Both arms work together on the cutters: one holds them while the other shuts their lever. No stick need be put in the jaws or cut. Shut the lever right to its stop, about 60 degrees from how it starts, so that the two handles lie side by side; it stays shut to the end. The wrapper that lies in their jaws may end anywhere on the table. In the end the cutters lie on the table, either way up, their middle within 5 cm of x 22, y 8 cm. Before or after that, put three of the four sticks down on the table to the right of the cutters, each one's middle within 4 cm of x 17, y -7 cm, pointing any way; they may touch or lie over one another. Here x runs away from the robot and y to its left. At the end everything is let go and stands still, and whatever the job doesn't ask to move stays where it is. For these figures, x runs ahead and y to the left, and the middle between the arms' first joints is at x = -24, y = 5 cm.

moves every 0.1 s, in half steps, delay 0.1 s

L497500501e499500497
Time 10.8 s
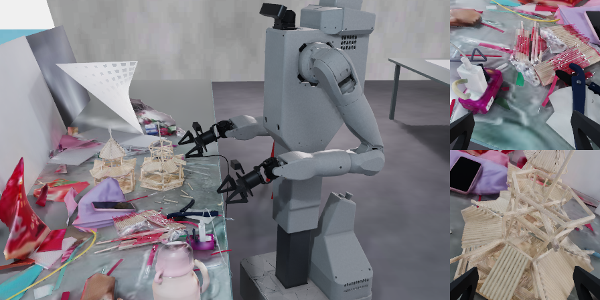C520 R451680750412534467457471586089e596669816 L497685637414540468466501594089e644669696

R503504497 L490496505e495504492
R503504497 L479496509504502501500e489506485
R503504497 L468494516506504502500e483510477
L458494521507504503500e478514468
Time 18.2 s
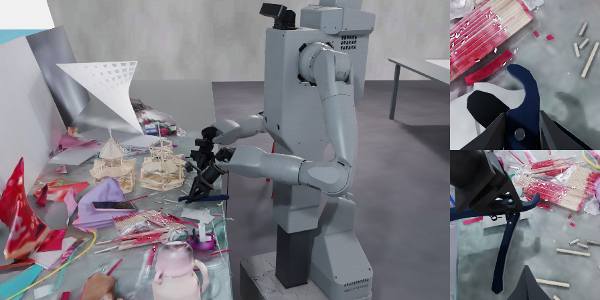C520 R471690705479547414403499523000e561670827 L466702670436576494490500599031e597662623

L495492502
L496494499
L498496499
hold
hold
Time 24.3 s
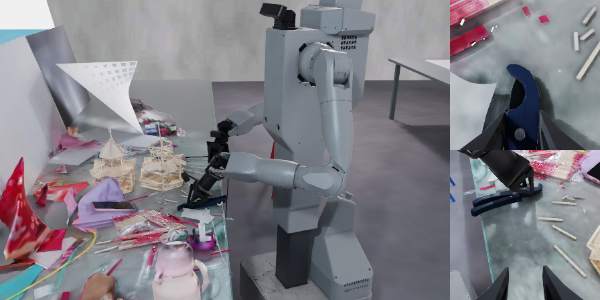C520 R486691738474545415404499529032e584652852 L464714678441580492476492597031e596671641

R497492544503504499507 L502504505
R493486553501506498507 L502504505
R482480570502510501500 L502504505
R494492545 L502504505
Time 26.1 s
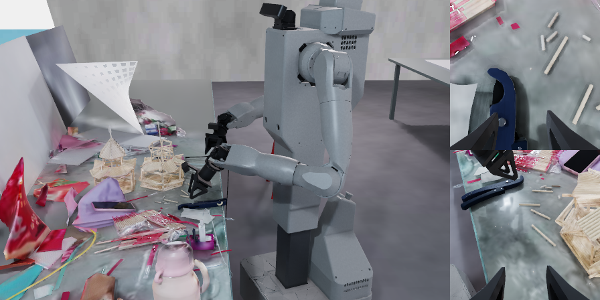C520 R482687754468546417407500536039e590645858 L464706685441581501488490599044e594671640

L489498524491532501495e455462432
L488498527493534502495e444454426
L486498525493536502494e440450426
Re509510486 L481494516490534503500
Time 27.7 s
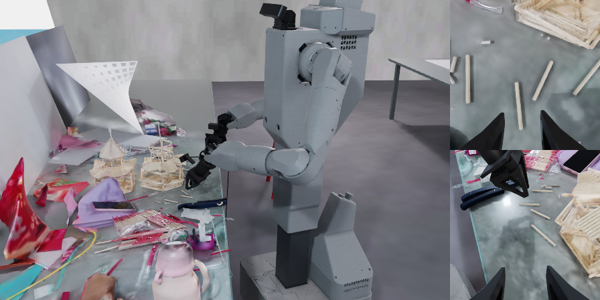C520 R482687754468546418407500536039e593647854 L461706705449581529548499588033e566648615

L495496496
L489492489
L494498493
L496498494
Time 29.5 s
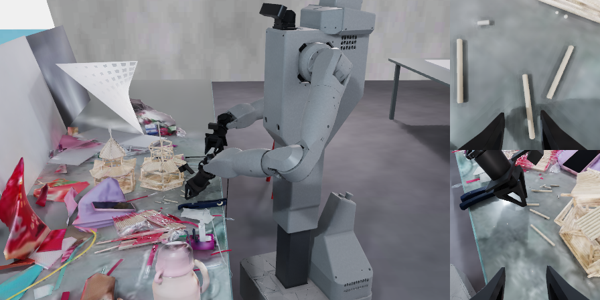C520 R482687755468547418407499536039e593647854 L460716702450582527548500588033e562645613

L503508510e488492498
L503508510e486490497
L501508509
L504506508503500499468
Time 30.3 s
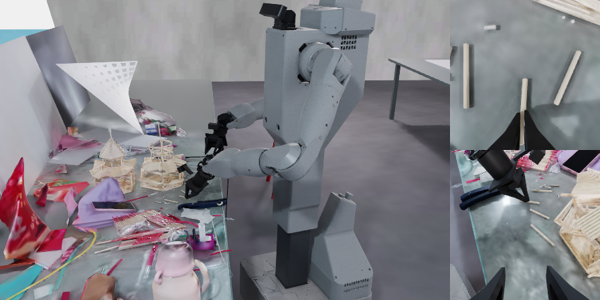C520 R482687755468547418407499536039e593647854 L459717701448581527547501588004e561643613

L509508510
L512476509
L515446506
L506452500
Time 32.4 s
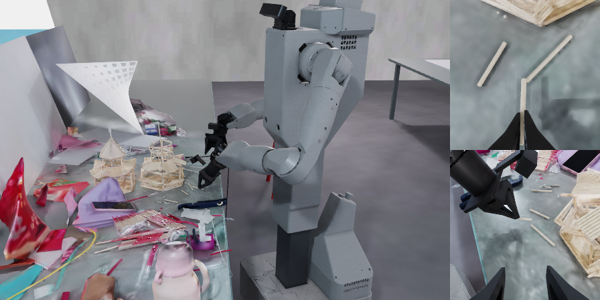C520 R482687755468547418407499536039e593647854 L472712719448582524543501590004e562650618

L535506560
L526516544
L515524523
L505522510
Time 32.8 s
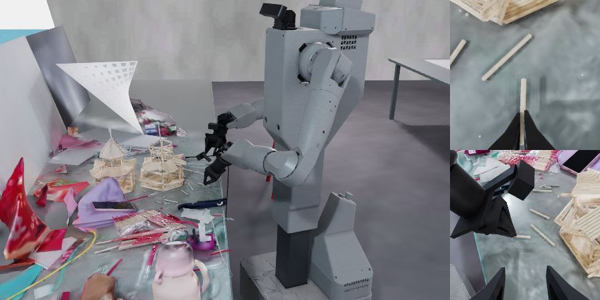C520 R482687755468547418407499536039e593647854 L477713728447582524542500591004e563654624

L502520505
L508514507503500499514
L507508509503500499512
L507504509501500498509
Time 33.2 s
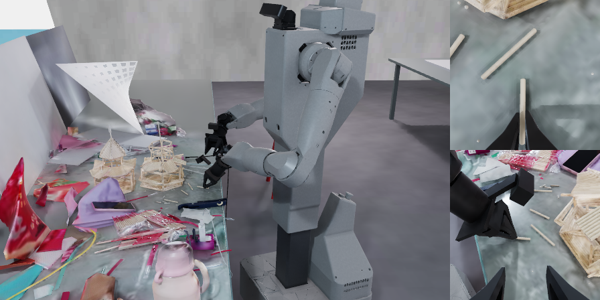C520 R482687755468547418407499536039e593647854 L477716727447582523541500591005e563655624

L505502508
L504502508
L505502508
L499478502502504501500
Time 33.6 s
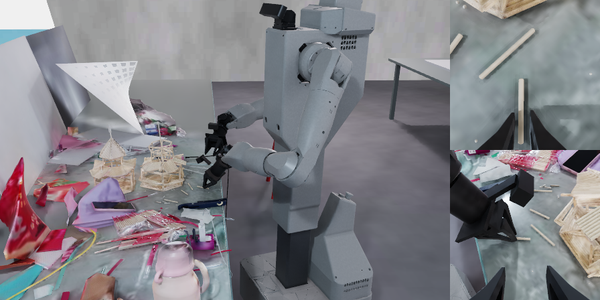C520 R482687755468547418407499536039e593647854 L477716728447581523541500591014e563655625

L494452498502506501500
L473456481501518503506
L447472459502528507506
L428484435498528510508
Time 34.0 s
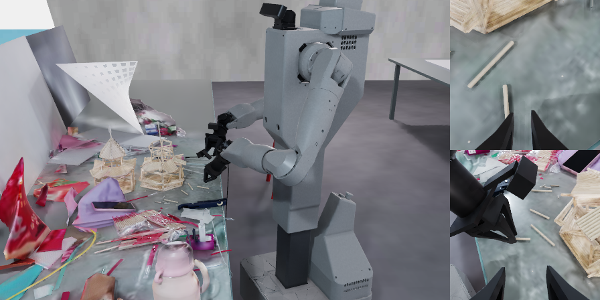C520 R482687755468547418407499536039e593647854 L476710731451580533551496586017e560651622

L430488431497528507506
L456490458498516506500
L459488466498514506505
L467492475501520503505
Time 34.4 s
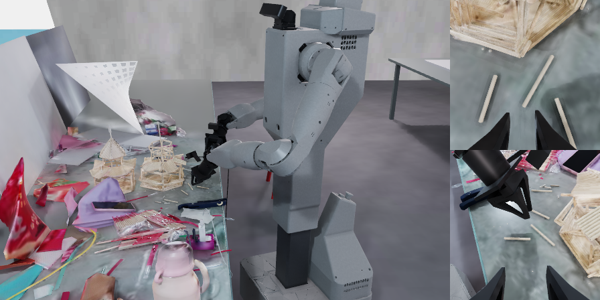C520 R482687755468547418407499536039e593647854 L466708721453579541565499576023e554640614

L466494472501518503500e488478487
L461488473498506506500e500494496
L475490480500506504506
L492504486503510499506
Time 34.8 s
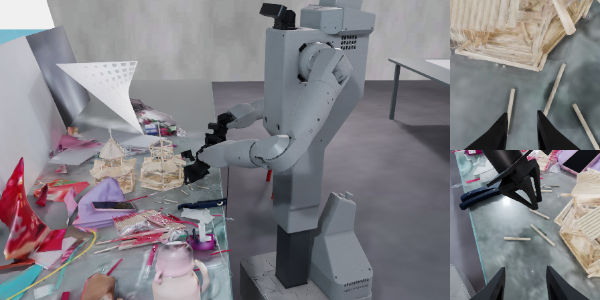C520 R482687755468547418407499536039e593647854 L459706718456577547573500568028e551637612

L487502482500510500500
L475494476499506504500e501498496
L475488480499506504500e505502498
L484498481500506500500
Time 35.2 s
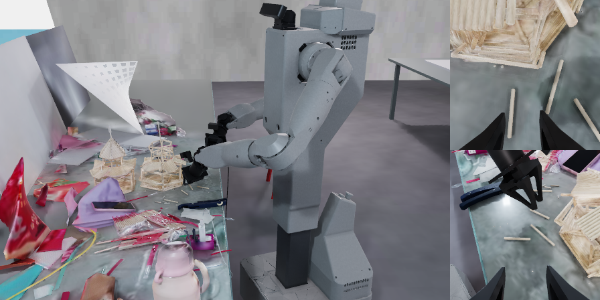C520 R482687755468547418407499536039e593647854 L459707717460577550578499563031e550635612

L495508485501508498500
L490504486
L487494489e504502500
L492492493e506506500
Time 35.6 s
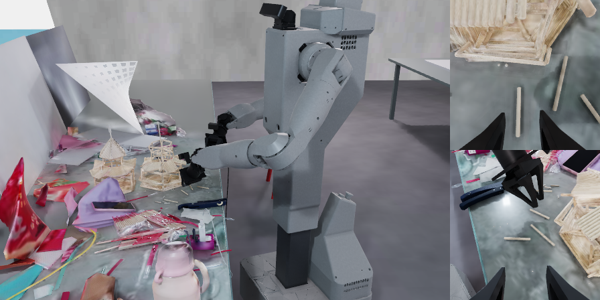C520 R482687755468547418407499536039e593647854 L457707715463576553580498559031e550635611

L498498495
L506508496
L504506495
L504504495
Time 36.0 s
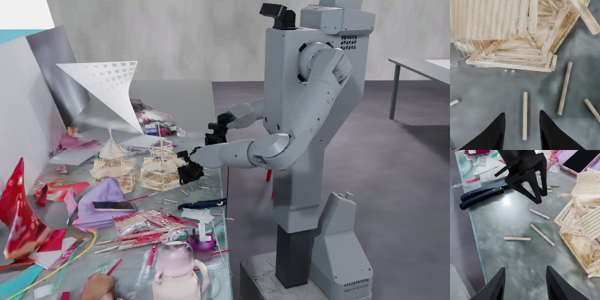C520 R482687755468547418407499536039e593647854 L455705715461575553580499560031e550635612

L501502496
L501502496
hold
hold
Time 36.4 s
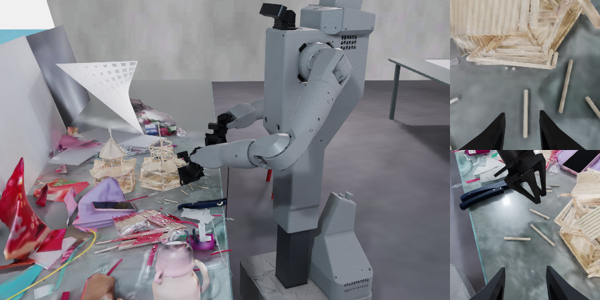C520 R482687755468547418407499536039e593647854 L455706714461576553580499560031e550635612

L504524500
L510544502
L509548505
L505536510
L494514515e506524519
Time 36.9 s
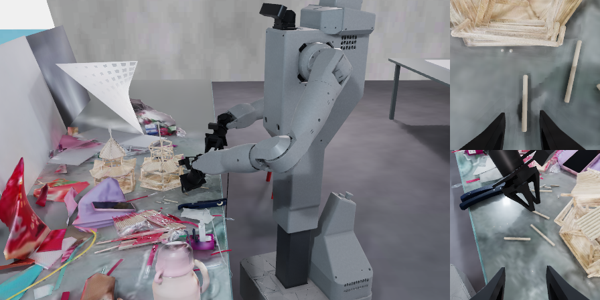C520 R482687755468547418407499536039e593647854 L457714712462577551580499560031e552638612

L493506514e506522517
L496506511
L503512510
L501510509
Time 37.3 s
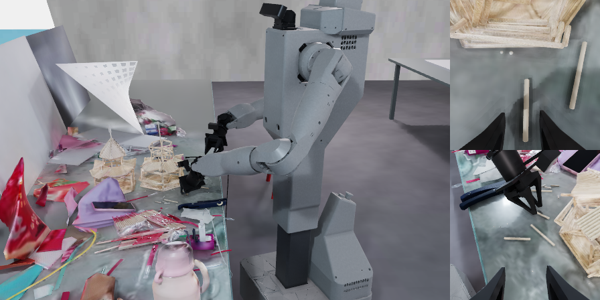C520 R482687755468547418407499536039e593647854 L456716713461576552580500560031e553640615

L499506508
L499508508
L499508508
L499508508500502500469e505514510
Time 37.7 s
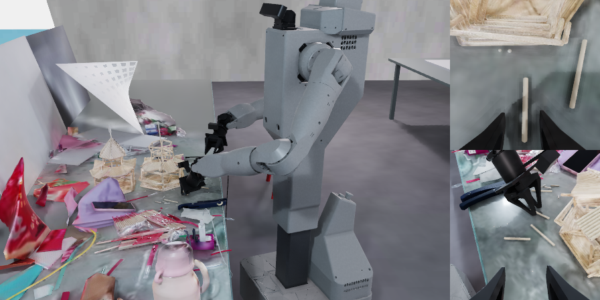C520 R482687755468547418407499536039e593647854 L456716713462576552580499560031e553641615

L501508509499502502469e505512510
L508508514503502499483
L515508518
L517510517
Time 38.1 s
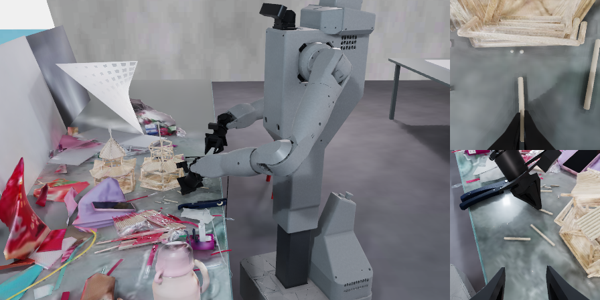C520 R482687755468547418407499536039e593647854 L454716712459576551580503561004e553642615

L516508519
L518478515
L519448511
L509454505
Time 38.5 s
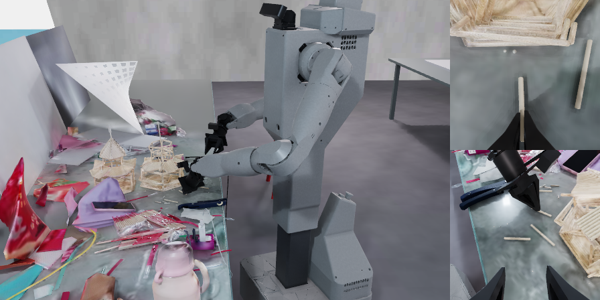C520 R482687755468547418407499536039e593647854 L457715714462576552581499559004e553641615

L485472488
L479488482497496503497
L488492487
L488490491
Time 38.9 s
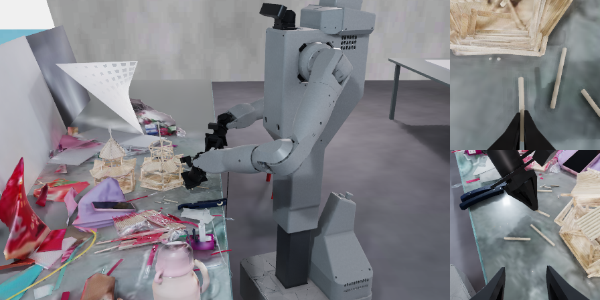C520 R482687755468547418407499536039e593647854 L459712716463576553581498558004e554640614

L488492493
L491494495
L496496499
hold
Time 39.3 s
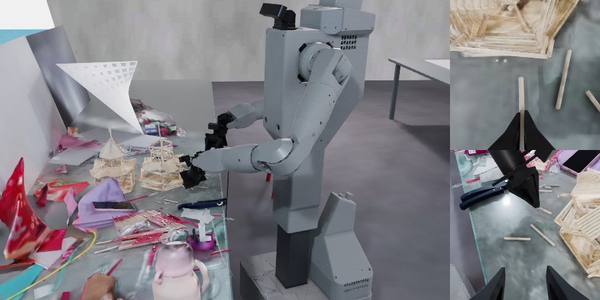C520 R482687755468547418407499536039e593647854 L457711715462576553581499559004e554640614

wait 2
L517502511500484500497
L536504524500470500497
L565512543505468498497
L581526552505470493497
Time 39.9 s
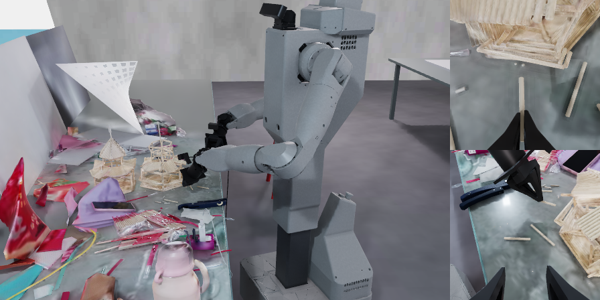C520 R482687755468547418407499536039e593647854 L457708714451575544570503571004e558644615

L574522547504468495497
L562512547503468497497e549552540
L556510551505470498497e540546543
L549508550505474498497
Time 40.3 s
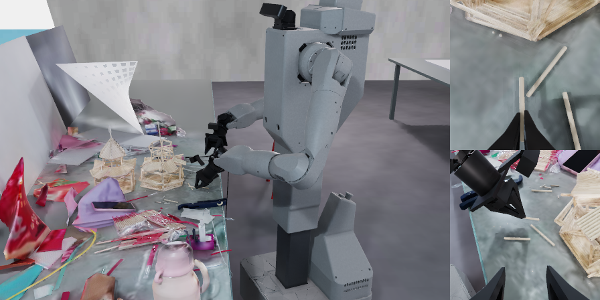C520 R482687755468547418407499536039e593647854 L469712719444577531550502587004e570655621

L535518537505484498497
L526528529505496498497
L508522514
L500518504
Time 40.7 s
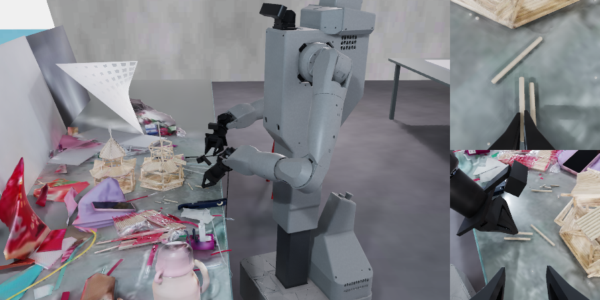C520 R482687755468547418407499536039e593647854 L475715725441576527542500591003e575661627

L502510505500500500514e490496498
L504502508501500498512e490496498
L502502507501502498510
L501504503
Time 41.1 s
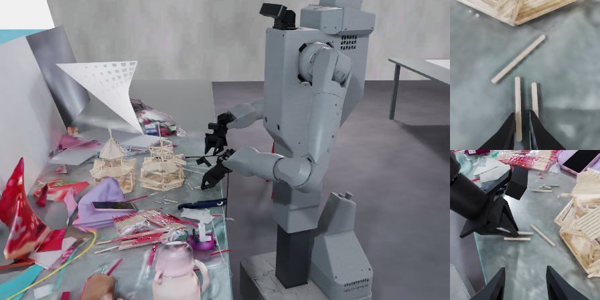C520 R482687755468547418407499536039e593647854 L475716725441576527541499591013e574660627

hold
L501502503
L495478496500498500500
L491454490500496500500
L474458467499490497506
L459472450501488498506
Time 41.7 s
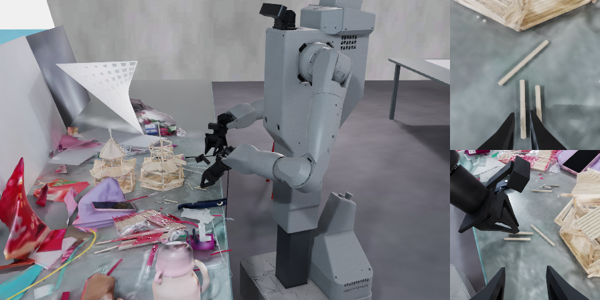C520 R482687755468547418407499536039e593647854 L474714725441577526540500592014e574660627

L460492442499488497500
L463498439497486497505
L462496441498484495505e483484483
L462492447500486496500e480482484
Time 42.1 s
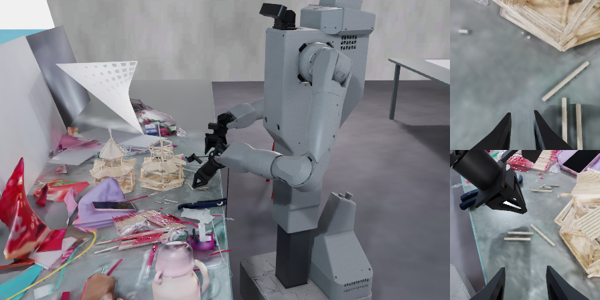C520 R482687755468547418407499536039e593647854 L466710714441578520530499595021e572658625

L453488442498488499506
L456490441498486499505
L465494446499486497500
L478496468499492497500
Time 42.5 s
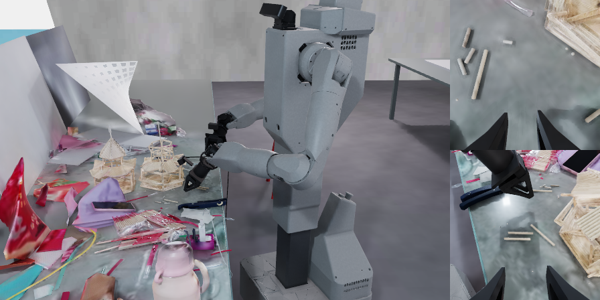C520 R482687755468547418407499536039e593647854 L457708703441580513521499598026e569656623

L484498475499494497506
L483496477501494498506e485484488
L481494476501494498500e483482487
L477490475500494500500
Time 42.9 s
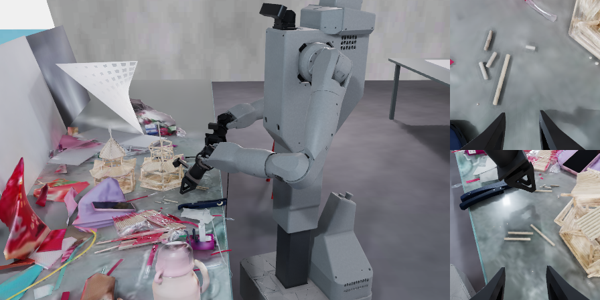C520 R482687755468547418407499536039e593647854 L454708699443581511517499599031e567655622

L485494477
L491498484500496500500
L492498486
L490498486500496500500e488488491
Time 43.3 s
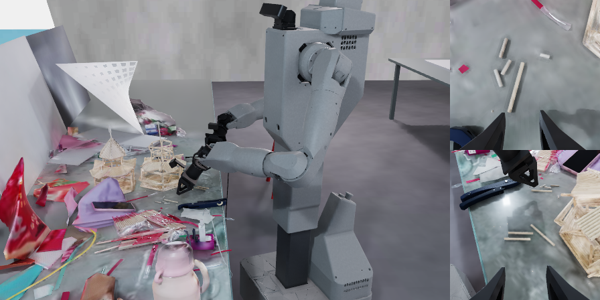C520 R482687755468547418407499536039e593647854 L451708694443581509514499599031e565653621

L489494485e487486489
L490492486500498500500
L496498492
hold
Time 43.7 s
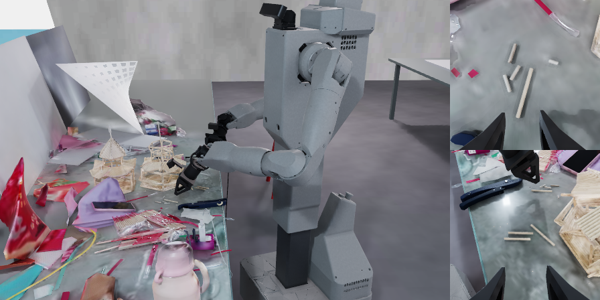C520 R482687755468547418407499536039e593647854 L449707692443581508512499599031e564651620

hold
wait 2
L491520501500498500500
L481540499
L483542500
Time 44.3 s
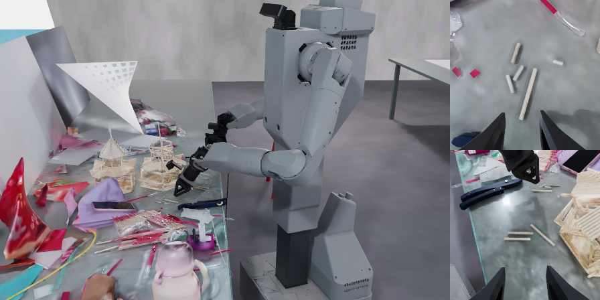C520 R482687755468547418407499536039e593647854 L448709690443582507511499599031e563652620

L493532514
L495518513
L497512509
L498512506
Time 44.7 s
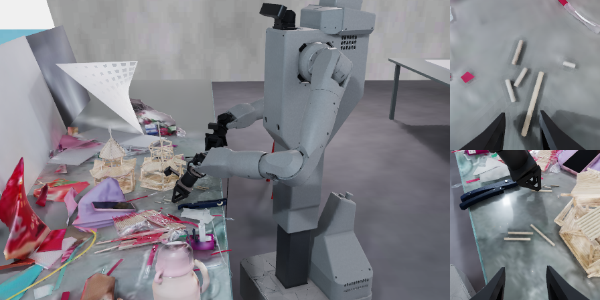C520 R482687755468547418407499536039e593647854 L446715691443582507510499599031e562653622

L500510506
L500508506
L501508509
L502510507
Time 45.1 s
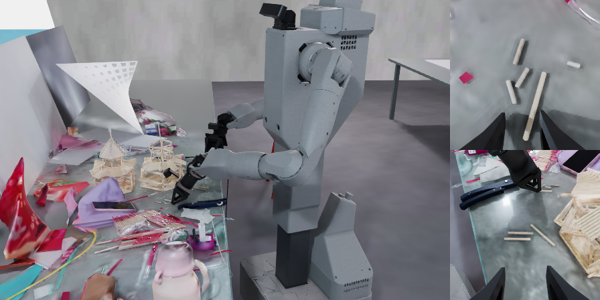C520 R482687755468547418407499536039e593647854 L446717690443582506510499599031e562653623

L502508507
L504508508500500500469
L504508508500500500469
L504508512503502499483
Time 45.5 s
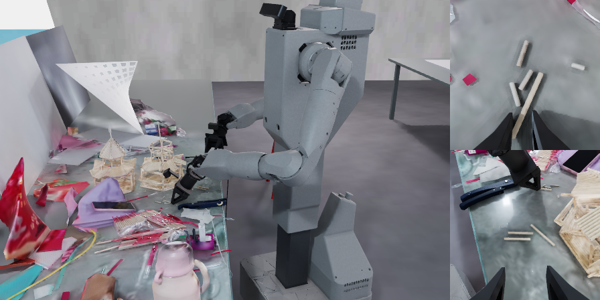C520 R482687755468547418407499536039e593647854 L445717689442581505509501600011e562653623

L507508515
L507508511
L507506509
L510476508
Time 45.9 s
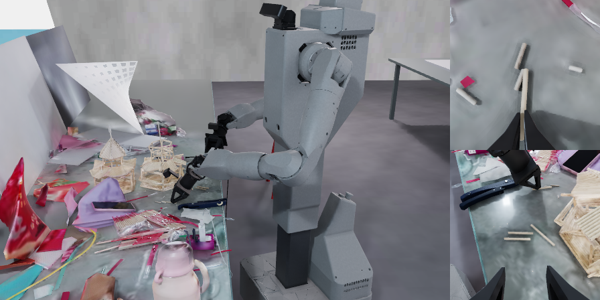C520 R482687755468547418407499536039e593647854 L445717690441581506510500600004e562653623

L513446505
L505452498
L489472483
L488492476497496503497
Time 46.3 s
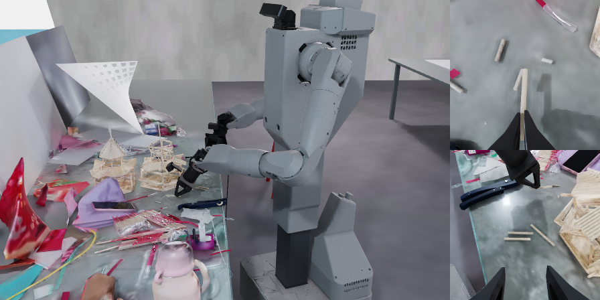C520 R482687755468547418407499536039e593647854 L448712695444582509512497599004e562653622

L490492481
L490488486
L490488488
L492492488
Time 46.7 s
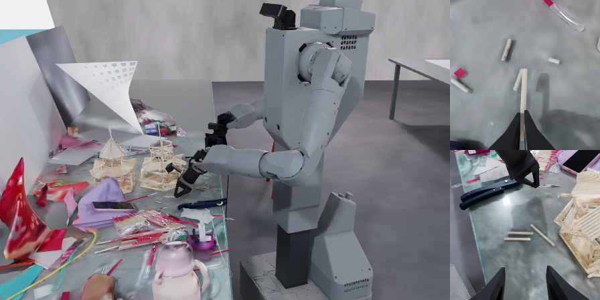C520 R482687755468547418407499536039e593647854 L448712694444582508511498599004e562653622

L493492491
L495494496
hold
hold
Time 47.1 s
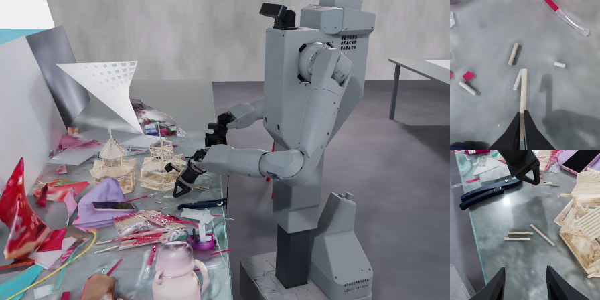C520 R482687755468547418407499536039e593647854 L447711692443582507511499599004e562652622

hold
L522502521500506500497
L543504544500514500497
L551504553500516500497
L558512556501516498497
